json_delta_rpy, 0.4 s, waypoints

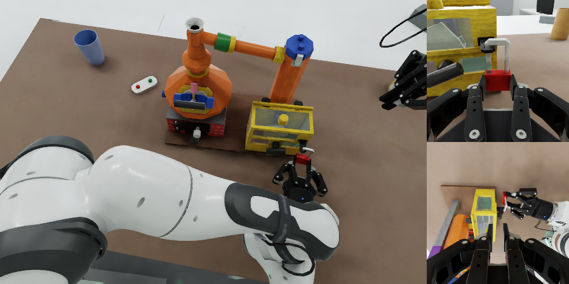R 536 -294 303, -9 40 -91, -99 -13 4, 17. L 481 -186 64, 96 -10 -26, -11 -99 -1, 38. Camera 140 4 763, 45 8 -89, 19 -98 1

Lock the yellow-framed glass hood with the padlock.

{"right": {"position": {"x": -17.6, "y": 40.4, "z": -28.4}, "rotation": {"roll": -5.3, "pitch": -7.2, "yaw": 18.9}, "grip": 0.00}, "left": {"position": {"x": 0.1, "y": -0.2, "z": 0.3}, "rotation": {"roll": 0.0, "pitch": 0.1, "yaw": -0.1}, "grip": 0.00}}
